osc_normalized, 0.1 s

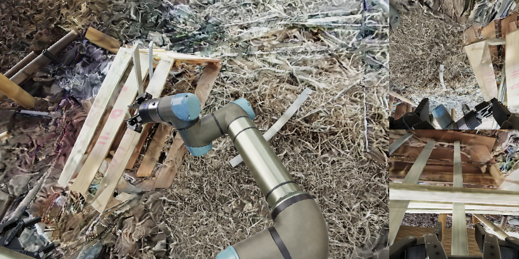R 533 474 360, 16 87 -47, -99 14 -7, 50. L 127 573 470, 59 -52 -62, 66 75 0, 88. Camera 156 -5 1124, 37 27 -89, 11 -96 -25

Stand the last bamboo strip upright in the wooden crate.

[-0.015, -0.076, 0.043, 0.000, 0.000, 0.000, -0.14, 0.000, 0.000, 0.000, 0.000, 0.000, 0.000, -1.00]
